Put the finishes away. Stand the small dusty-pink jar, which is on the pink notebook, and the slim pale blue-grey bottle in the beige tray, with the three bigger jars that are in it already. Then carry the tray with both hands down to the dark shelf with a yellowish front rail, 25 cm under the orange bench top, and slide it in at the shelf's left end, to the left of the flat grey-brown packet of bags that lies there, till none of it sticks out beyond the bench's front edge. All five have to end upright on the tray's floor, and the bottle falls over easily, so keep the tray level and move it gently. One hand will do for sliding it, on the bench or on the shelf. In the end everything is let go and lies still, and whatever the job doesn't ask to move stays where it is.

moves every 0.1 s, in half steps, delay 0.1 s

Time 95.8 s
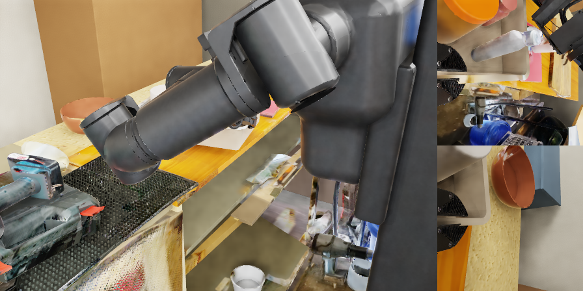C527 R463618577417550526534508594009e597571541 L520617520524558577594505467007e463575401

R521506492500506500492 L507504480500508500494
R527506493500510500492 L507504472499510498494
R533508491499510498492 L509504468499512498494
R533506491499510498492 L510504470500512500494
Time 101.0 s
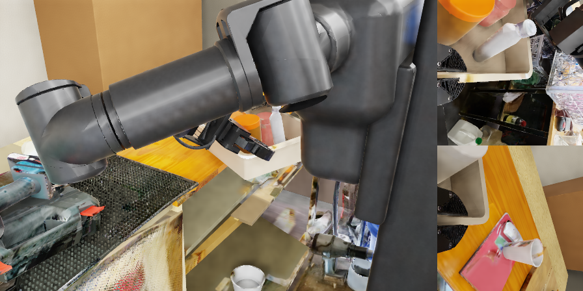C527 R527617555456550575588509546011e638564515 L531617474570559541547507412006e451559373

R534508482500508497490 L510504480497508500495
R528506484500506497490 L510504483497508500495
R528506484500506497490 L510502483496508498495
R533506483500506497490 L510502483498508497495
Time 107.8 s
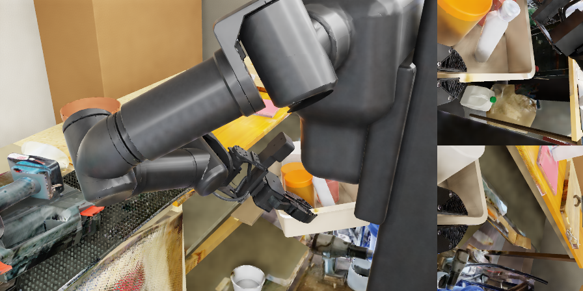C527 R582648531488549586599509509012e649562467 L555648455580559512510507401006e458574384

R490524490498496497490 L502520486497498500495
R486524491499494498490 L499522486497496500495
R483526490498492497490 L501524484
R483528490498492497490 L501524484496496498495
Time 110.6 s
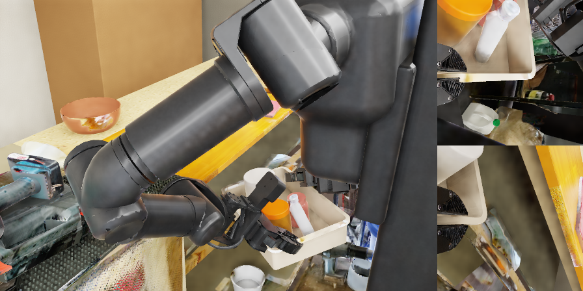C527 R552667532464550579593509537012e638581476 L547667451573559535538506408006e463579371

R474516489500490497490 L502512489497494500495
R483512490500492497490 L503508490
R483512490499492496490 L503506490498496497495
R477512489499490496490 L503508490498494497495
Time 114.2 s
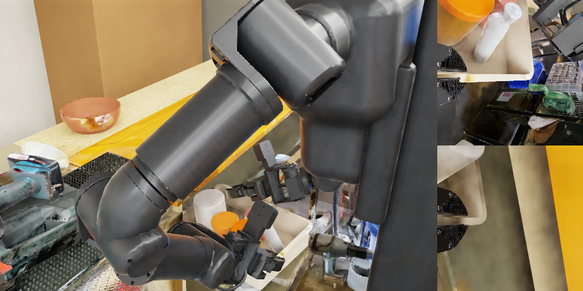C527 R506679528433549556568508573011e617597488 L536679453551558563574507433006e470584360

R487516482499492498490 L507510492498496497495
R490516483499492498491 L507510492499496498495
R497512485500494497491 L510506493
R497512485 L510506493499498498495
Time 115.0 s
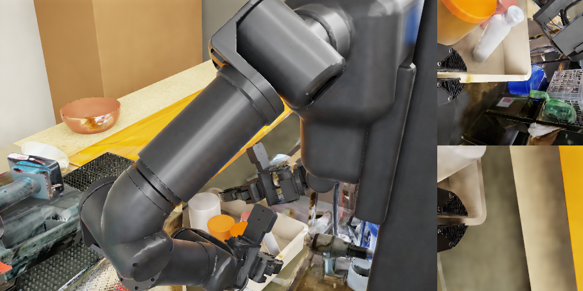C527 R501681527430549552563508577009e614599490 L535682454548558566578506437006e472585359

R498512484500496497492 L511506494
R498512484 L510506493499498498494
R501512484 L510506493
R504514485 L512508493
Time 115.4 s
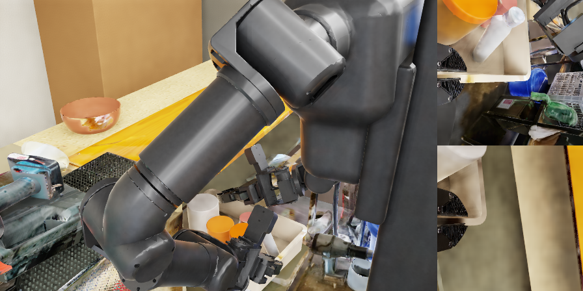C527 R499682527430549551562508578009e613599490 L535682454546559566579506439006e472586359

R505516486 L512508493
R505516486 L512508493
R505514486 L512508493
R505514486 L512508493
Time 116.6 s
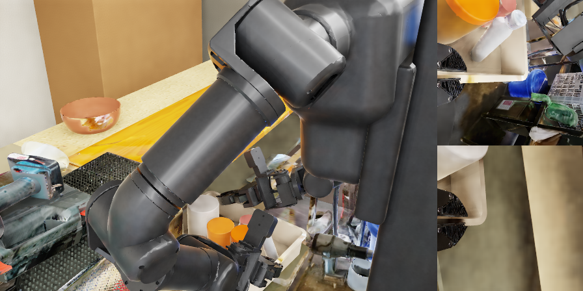C527 R499684527429548551562508578007e611600489 L535685454546558567579507439007e473587360

R509518486498498494494 L512508489
R511518484498498494494 L512508489
R511518484496498495494 L512508489
R509516486 L512506489
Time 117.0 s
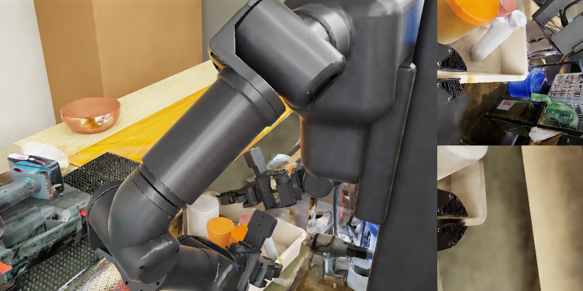C527 R499684527429548551562508578007e611601489 L535685454546558567579507439007e474588360

R509516486 L510506490
R509516486 L510506490
R509516486 L510504490
R509516486 L508504491
R509516486 L508504491
R509516486 L508504491
R509516486 L508504491
R509516486 L508504491
R509516486 L508504491
R509516486 L508504491
R509516486 L508504491
R509514488 L507504492
R506512491499498498494 L505504494
R505508494 L504504495
R504508495 L502502496
R503506498499500498494 L499502498500500500494
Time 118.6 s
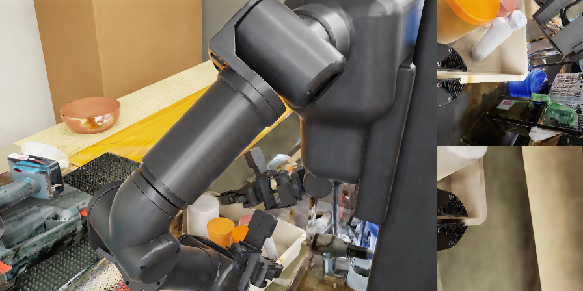C527 R499684527429548551562509578007e611601489 L535685454546558567579506439007e474588361

R502502499 L497502500
R502504499499500498520
R502504499500500500520
R503504498502500499517
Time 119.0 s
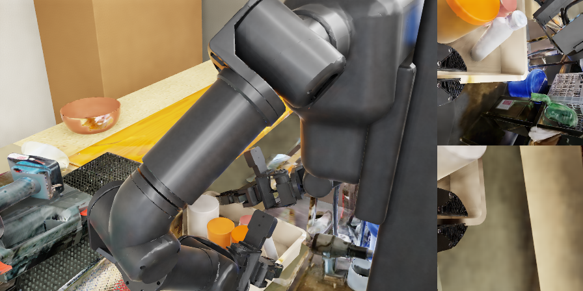C527 R498684527428548551562509578014e611601489 L535685454547558567579506439007e474588361

R506510495500500497507
R508510494
R508508494
R506508495
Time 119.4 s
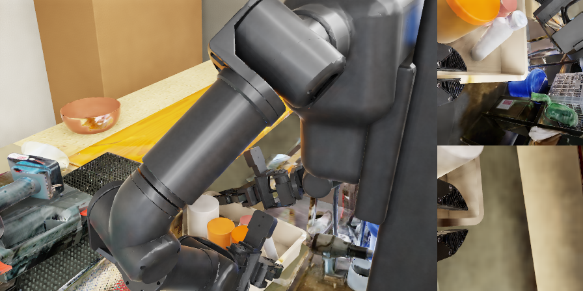C527 R498684527428547552562509578026e610601489 L535686454547558567579506439007e474588361

R505506496
R508494494
R510484493
R511476492499500498505
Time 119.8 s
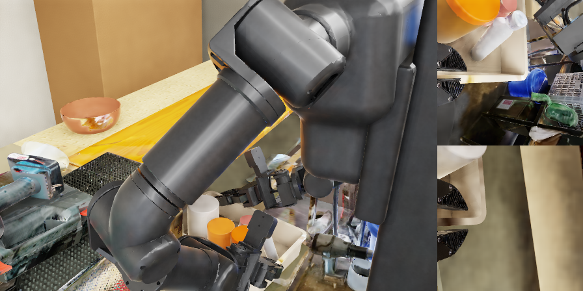C527 R499683527429548551562508578026e612600489 L535686454547558567579506439007e474588361

R512474493500500500505
R514472495
R515476497
R512476496
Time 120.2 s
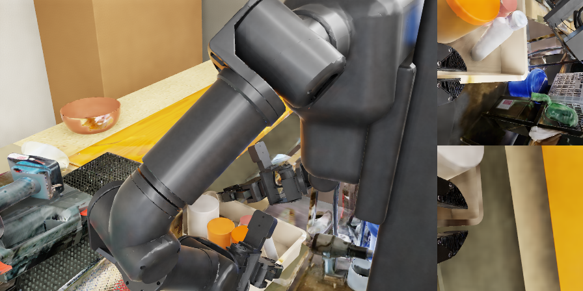C527 R501678525429548551562508578030e616598490 L535686454547558567579506439007e474588361

R509482498
R509484498500500500518
R509484498500500500518
R509484498500500500514
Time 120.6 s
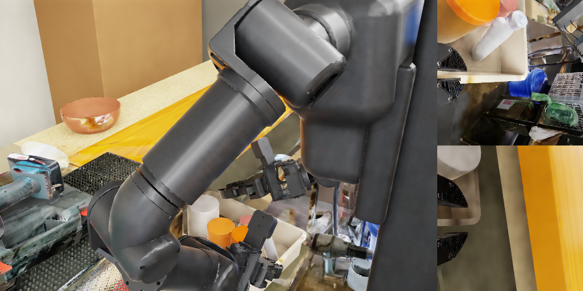C527 R503675524429548551562508578039e619596491 L535686454547558567579506439007e474588361

R507486500500502500506
R507486500
R506488498
R506490501
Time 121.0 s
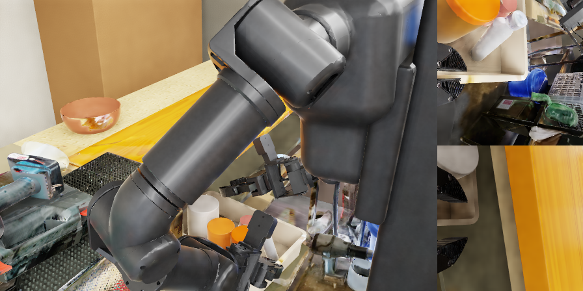C527 R504672523429548552562508578048e621594491 L535686454547558567579506439007e474588361

R506490501
R506490501
R506492501
R506494501
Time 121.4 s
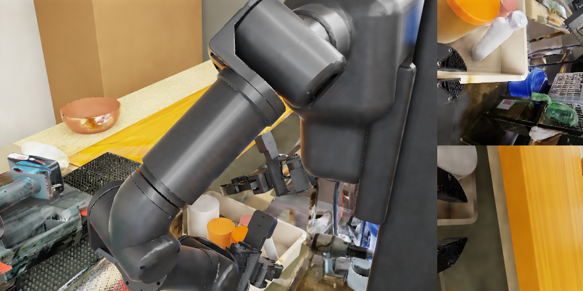C527 R505670523429548552562509578048e623593492 L535686454547558567579506439007e474588361

R503494500
R503494500
R501494502
R502496503500500500508
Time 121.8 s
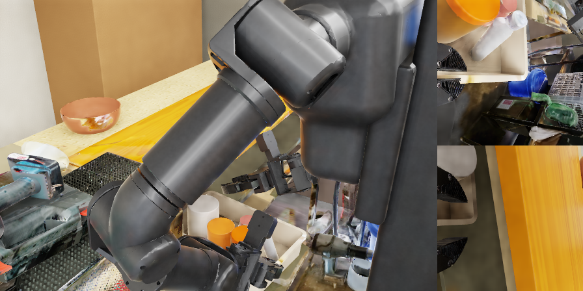C527 R506669523429548551562509578048e624592492 L535686454547558567579506439007e474588361

R504496502500500500508
R504494502500500500506
R503494500
R502494503
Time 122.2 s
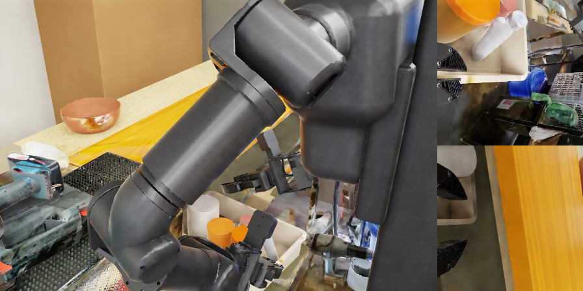C527 R506668522429548551562509578056e624592492 L535686454547558567579506439007e474588361

R503496500
R504496502
R503496500
R502494503
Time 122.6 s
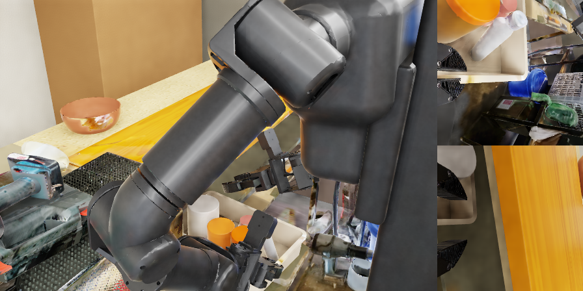C527 R507668522429548551562509578056e625591493 L535686454547558567579506439007e474588361

R501494502
R502496503
hold
hold
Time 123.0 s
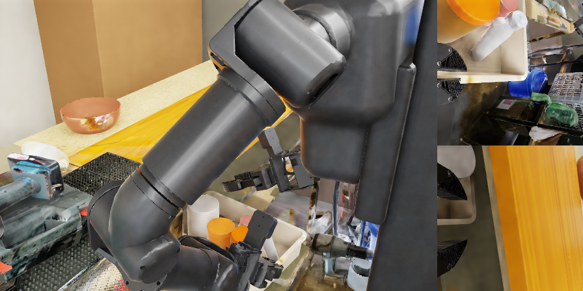C527 R507667522429548551562509578056e626591493 L535686454547558567579506439007e474588361

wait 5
R501498494502494499500e504494509
R504492482504480495500e515480527
R512488459508462491500e525462551
R524484438510448487500e531442572
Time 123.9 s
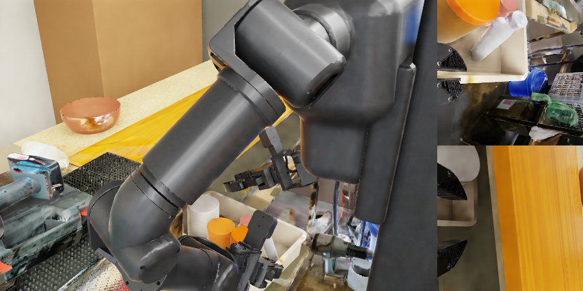C527 R508666520425549545554505584056e627587497 L535686454547558567579506439007e474588361

R538490410510434483500e530426587
R555492390507426480500e521412596
R577496379505422474500e508406598
R596498374503422473500e494404594
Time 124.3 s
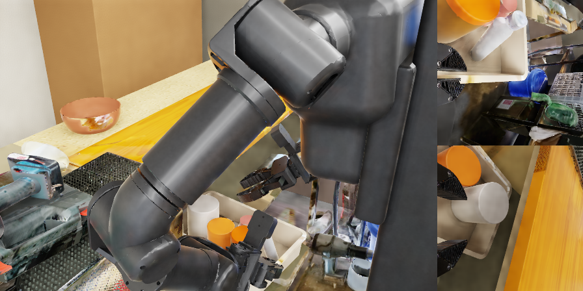C527 R516664502418557511510495599056e632573514 L535686454547558567579506439007e474588361

R607496382498430474500e483410585
R607498399498440474500e475424571
R590494423497452480500e474442552
R558494454496472488500e483464530
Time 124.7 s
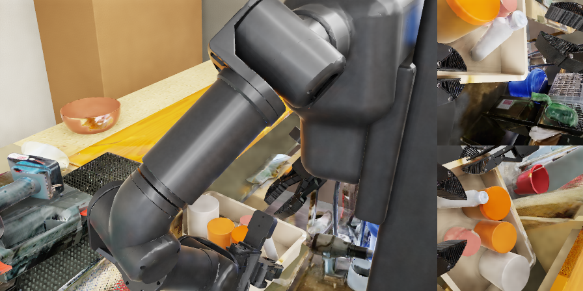C527 R538663479435571472459498591056e629556530 L535686454547558567579506439007e474588361

R526498481498490494500e494486512
R505500494
hold
hold
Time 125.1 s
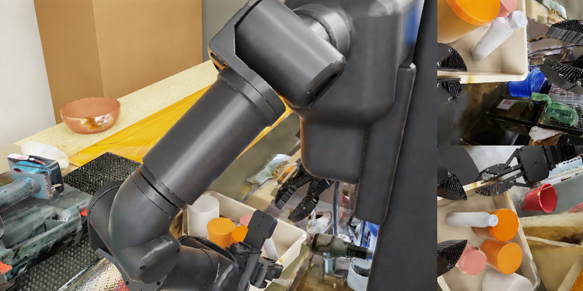C527 R541662476439573469455500589056e627553533 L535686454547558567579506439007e474588361

hold
R494508495
R488516494
R484520495
R481522494
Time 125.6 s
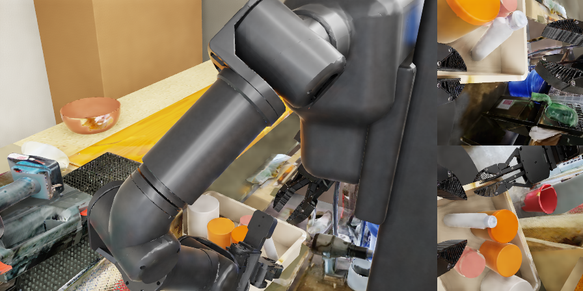C527 R540664475439573469455500589056e629556531 L535686454547558567579506439007e474588361

R480522493
R486516495
R486516495
R485520493
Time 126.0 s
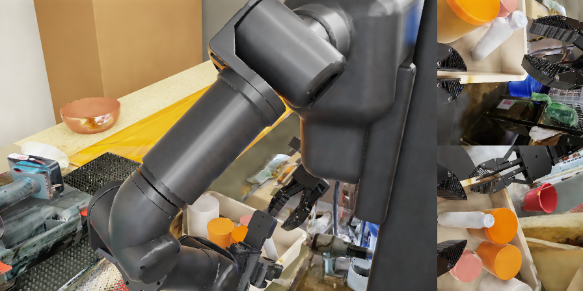C527 R537669474439573469455500589056e630563526 L535686454547558567579506439007e474588361

R482522493
R489514496
R489514496500500503495
R488516494501500502495
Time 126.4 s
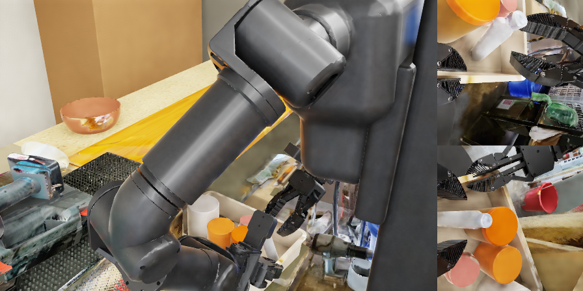C527 R534672473438572469455500589055e630567522 L535686454547558567579506439007e474588361

R487518492
R488512494
R489512496
R491512494
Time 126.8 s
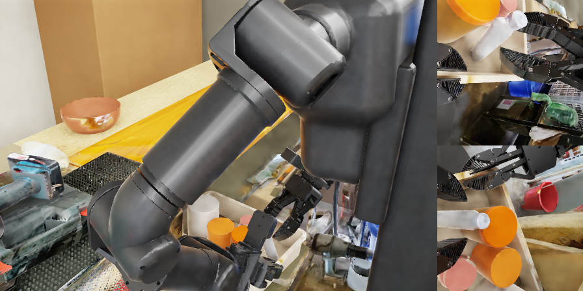C527 R532674471438572469455500589051e630571520 L535686454547558567579506439007e474588361

R491512494
R492512496
R492510496
R495508496
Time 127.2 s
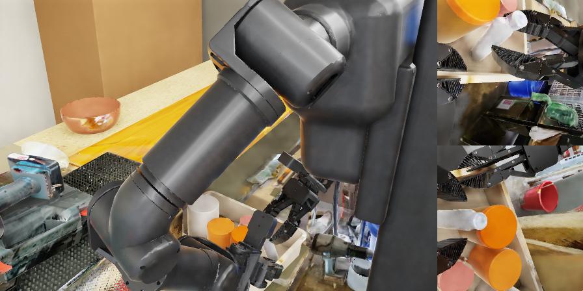C527 R530676471438572469455500589051e629573518 L535686454547558567579506439007e474588361

R496508498
R496508498
R493506498
R495506496
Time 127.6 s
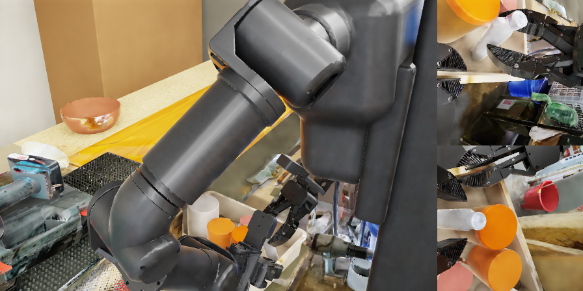C527 R529677470438572469455500589051e629575517 L535686454547558567579506439007e474588361

R495506496
R498508497
R497506500
R499502498500498500460
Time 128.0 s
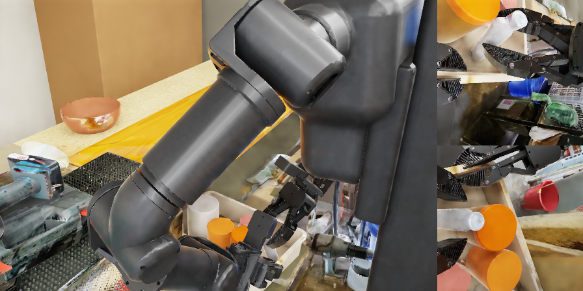C527 R528679470438572469455500589051e628576516 L535686454547558567579506439007e474588361

R499500498498498501460
R499500498498500501460
R501502502500500500471
R500500500500500500471
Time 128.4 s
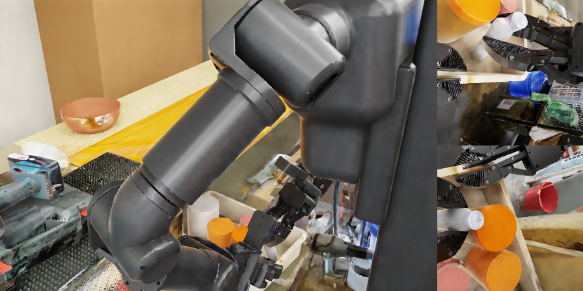C527 R528679469438572469455500589030e628576516 L535686454547558567579506439007e474588361

R500500500500500500471
R500498500498500504490
R500496500494500509490
R503494500492500513490
R506494501492500516490
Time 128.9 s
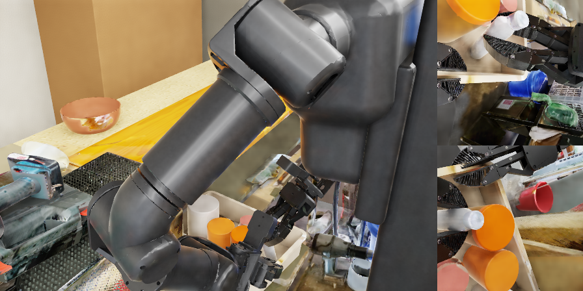C527 R528678469435568467455500589030e628576516 L535686454547558567579506439007e474588361

R507498502492500516490
R506500501492500516490
R503500500492500516490
R504502499492500516490
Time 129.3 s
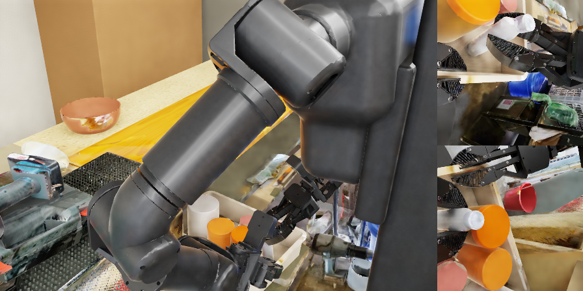C527 R528677470427558463455500589030e629577514 L535686454547558567579506439007e474588361

R503506500494500509490
R501506502
R497502500498500504490
hold
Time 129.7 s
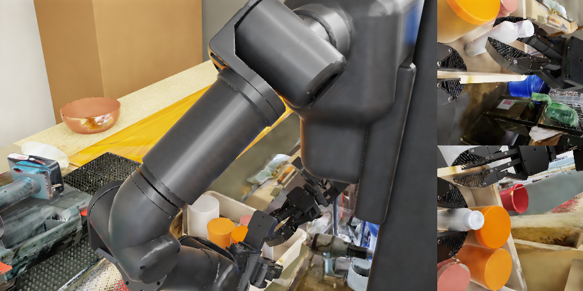C527 R528678470424552462455500589030e629579512 L535686454547558567579506439007e474588361

hold
hold
hold
hold
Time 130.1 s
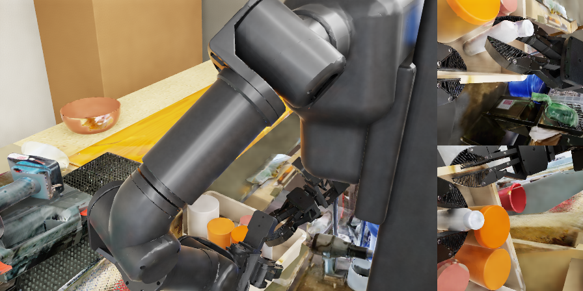C527 R528678470423552461455500589030e628580512 L535686454547558567579506439007e474588361

R502500499500500500523
R502500499500500500523
R500500500500500500521
R500500500500500500510
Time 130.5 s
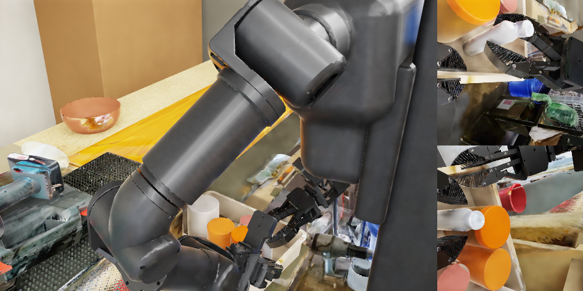C527 R528678470424552461455500589046e628580512 L535686454547558567579506439007e474588361

hold
hold
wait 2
R504494502
R509488506
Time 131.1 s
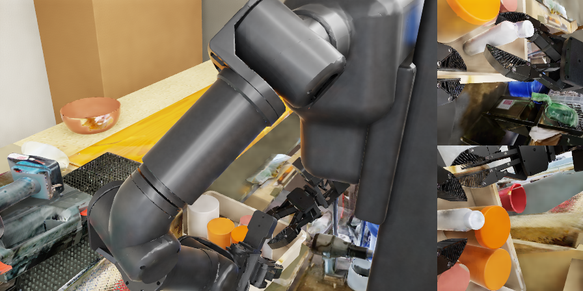C527 R529678470424552461455500589052e628579512 L535686454547558567579506439007e474588361

R514482509
R516478511
R518476511
R513484508
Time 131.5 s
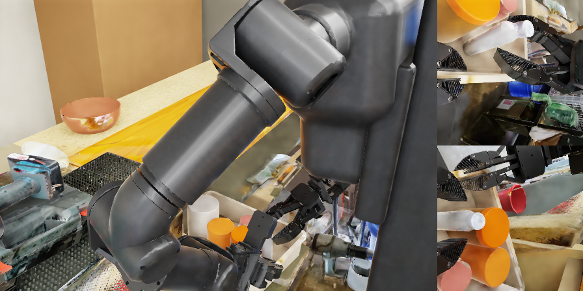C527 R532675471424552461455500589052e630576514 L535686454547558567579506439007e474588361

R513484508
R514478509
R517476513
R512484509
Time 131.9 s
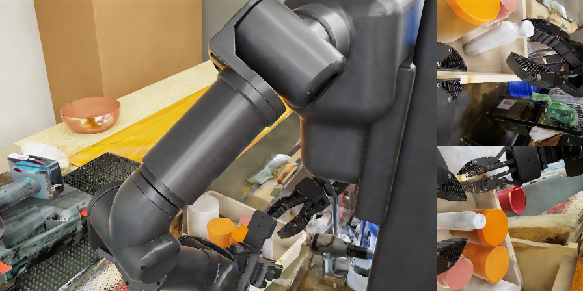C527 R535671473424552461455500589052e631572517 L535686454547558567579506439007e474588361

R510486507
R510484507
R506490505
R500496503
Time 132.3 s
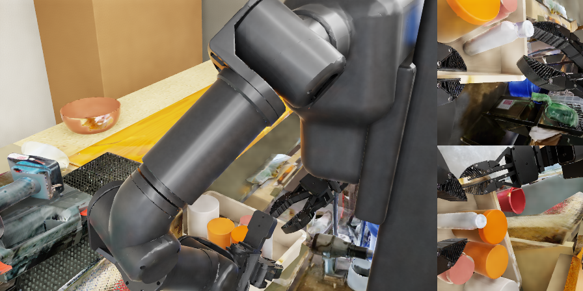C527 R537669474424552461455500589052e632568519 L535686454547558567579506439007e474588361

R497498502
R497498502
R497498502
R497498502
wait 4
L498500501
L497500502
L492500506
L488500511500498500494
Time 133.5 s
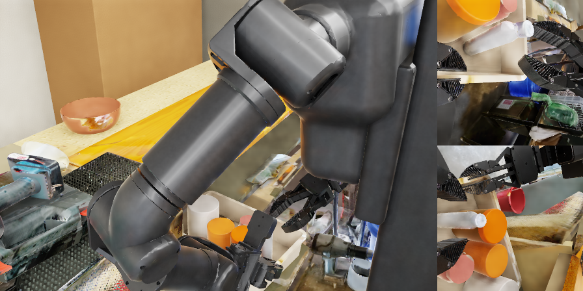C527 R537668474424552461455500589052e632568520 L535686454547558566579506439007e474588361

L482500516
L474500522501496502493
R501500502500506500500 L468500524502494503493
R501502502500512500500 L466500525502494503493
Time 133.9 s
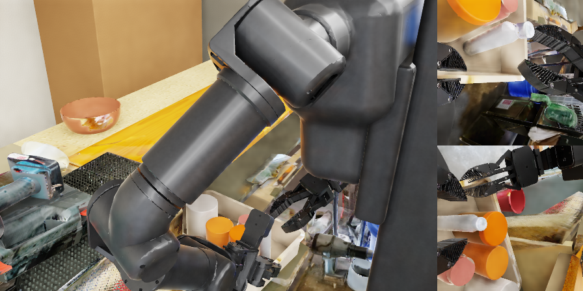C527 R537668474423552462456500590052e632568519 L534686456547558567580505440008e473588361

R503504498498516501505 L466500525501494502493
R503504498498520501506 L465500526500494503493
R507508500499522498508 L465500526500494503493
R508508497499524498506 L463500525
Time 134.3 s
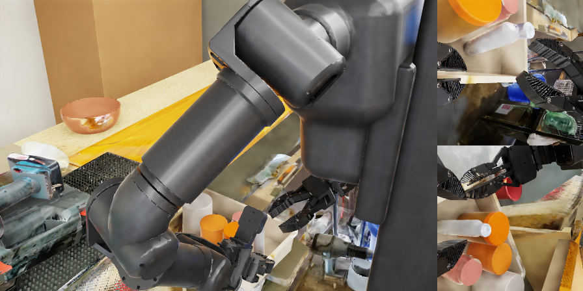C527 R536668475418551474470499595058e634570514 L529685459545558568581505442007e473588363

R506508498498526501508 L463502525501496504493
R506510498498526501506 L463502525501494504493
R508512497500526500508 L463502525501494502493
R506510495500524500506 L462502523501494502493
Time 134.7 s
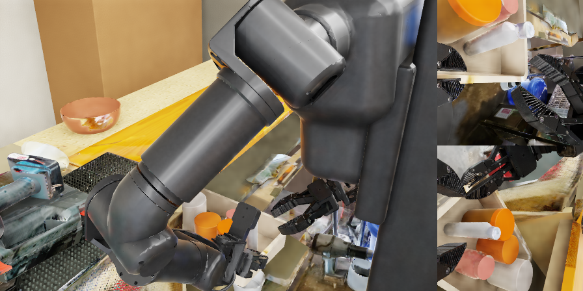C527 R536669476414549489486499599065e637572508 L526685462544558569582505443007e472588364

R506512495497524500508 L462502523501494504493
R506512498497526500506 L464502522501494504493
R506514495498526501508 L464502522500494503493
R505514494500524500506 L462502523500494503494
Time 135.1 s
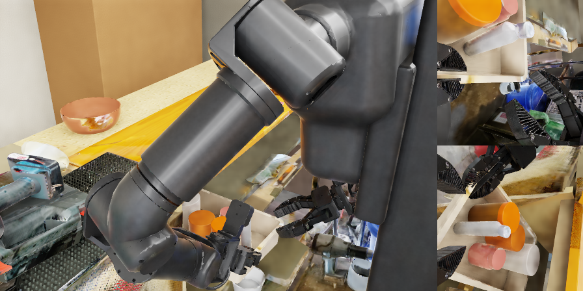C527 R536671477413548505505500600073e639575499 L522685465543557570583505445007e472588365

R505510494499514498500 L467504517
R504510495499512498506 L471504514
R504512499500516500505 L471504514
R502510496500516500500 L469504515500496503494
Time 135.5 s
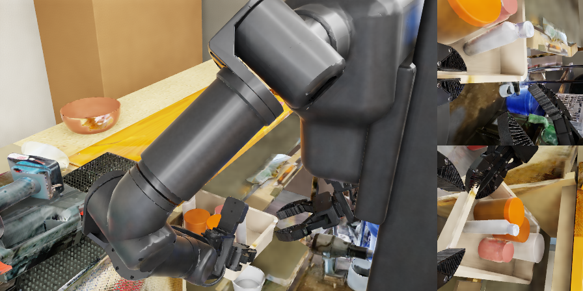C527 R536673477414548516518500598079e639578492 L519685468542557570584505446007e472588366

R502512496500514500507 L469504515500494503494
R500514497500514500506 L472504513500494503494
R500514497500512500505 L472504513500496503494
R498510497498510501500 L474504512
